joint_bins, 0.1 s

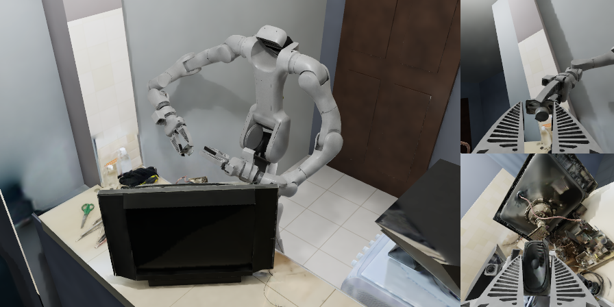R joints -93 -64 3 -111 99 -52 25, 446 -92 274, 32 89 -31, 44 -43 -79, 54. L joints 93 29 20 -85 -31 -46 -54, 414 -9 284, 34 -89 30, -87 -42 -27, 55. Camera 1511 1123 1347, -61 -55 -56, -67 74 0

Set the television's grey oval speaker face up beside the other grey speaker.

128 128 128 128 128 128 128 96 128 128 128 128 128 128 128 119
